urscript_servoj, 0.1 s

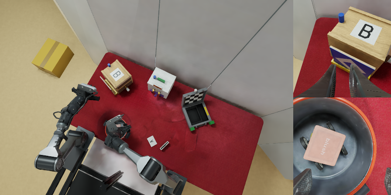R joints 81 118 -85 -21 57 37, 141 103 107, 30 9 -95, 77 -61 18, 80. L joints 19 55 -28 -39 17 44, 289 346 235, 81 8 -57, 9 -100 -1, 15. Camera 99 -110 1290, 24 13 -96, 42 -91 -1
servoj([1.4161, 2.0634, -1.4874, -0.3736, 0.9933, 0.6498]) # right
rq_move(51) # right
servoj([0.3269, 0.9559, -0.4879, -0.6809, 0.2922, 0.7594]) # left
rq_move(218) # left

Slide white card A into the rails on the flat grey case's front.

servoj([1.4049, 2.0484, -1.4689, -0.3517, 0.9926, 0.6317]) # right
rq_move(52) # right
rq_move(219) # left
